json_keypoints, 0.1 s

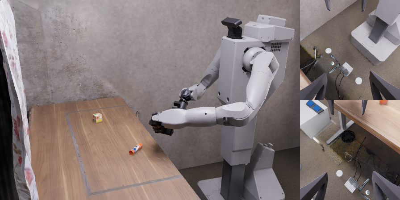R 490 58 80, 53 56 -64, 73 -68 0, 64. L 582 164 77, -52 -56 -65, -74 68 0, 60. Base. Camera 1109 1713 875, -24 -91 -34, -97 26 0
{"right": {"points": [427.2, -9.8, 156.8, 459.6, 86.0, 79.9, 520.8, 29.2, 80.3]}, "left": {"points": [643.9, 230.5, 155.1, 552.4, 190.5, 77.6, 611.0, 136.5, 77.2]}, "base": [0.0, 0.0, 0.000]}

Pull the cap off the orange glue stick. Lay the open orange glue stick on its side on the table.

{"right": {"points": [427.1, -9.6, 157.0, 459.7, 86.2, 80.1, 520.9, 29.3, 80.5]}, "left": {"points": [644.1, 230.6, 155.4, 552.6, 190.8, 77.8, 611.3, 136.7, 77.3]}, "base": [8.3, 5.2, -0.003]}
